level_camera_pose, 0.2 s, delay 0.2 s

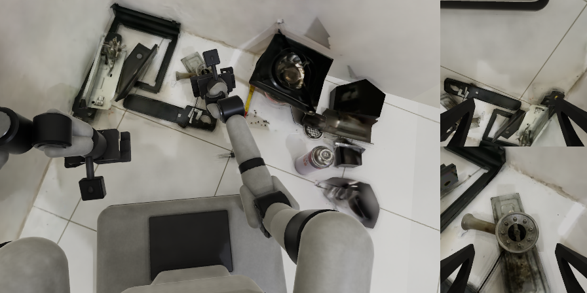R 29 826 452, -24 64 73, 95 -1 32, 89. L -212 661 142, 3 100 -1, -99 3 -12, 89. Camera 937, 8 97 25, 100 -8 0
R507707363476564573595499532089 L447665286503600499401503488089

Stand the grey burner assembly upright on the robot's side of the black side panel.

R508707364477564573595499531089
